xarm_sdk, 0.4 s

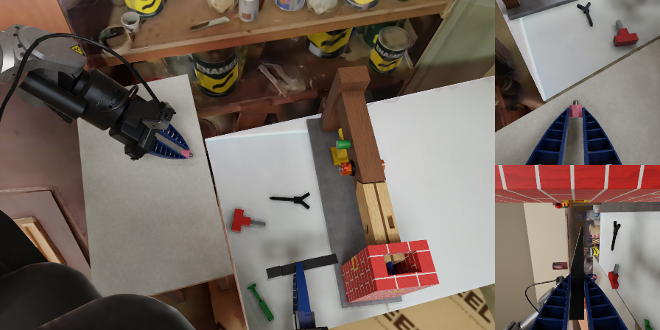R 284 -6 104, 68 73 -1, -1 0 -100, 16. L 317 326 34, 33 -63 -71, -88 -47 1, 17. Camera 152 -21 775, 29 28 -91, 69 -72 0
right.set_servo_cartesian([283.9, -5.8, 104.2, -90.4, 0.4, -42.9])
right.set_gripper_position(134)
left.set_servo_cartesian([317.4, 326.2, 33.8, 179.6, -45.0, -61.8])
left.set_gripper_position(143)

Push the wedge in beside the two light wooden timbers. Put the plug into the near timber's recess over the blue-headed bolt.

right.set_servo_cartesian([283.8, -5.9, 104.2, -90.5, 0.4, -42.9])
right.set_gripper_position(0)
left.set_servo_cartesian([337.2, 240.7, 66.0, 161.8, -45.2, -44.0])
left.set_gripper_position(0)
